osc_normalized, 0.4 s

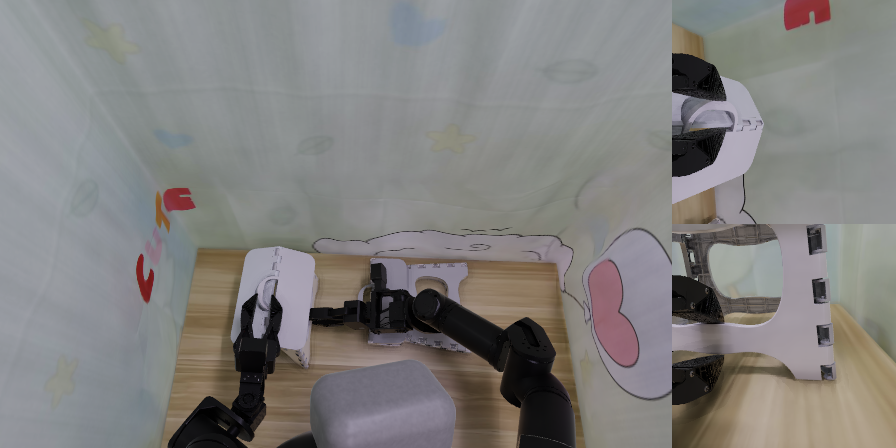R 379 137 41, 0 91 -41, 0 -41 -91, 33. L 363 220 257, 95 4 -32, -1 -99 -13, 28. Camera 65 39 1276, 43 3 -90, 5 -100 -1

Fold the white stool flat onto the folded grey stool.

[0.000, 0.000, 0.000, 0.000, 0.000, 0.000, 1.00, 0.070, -0.001, 0.001, 0.029, 0.016, 0.009, 0.39]
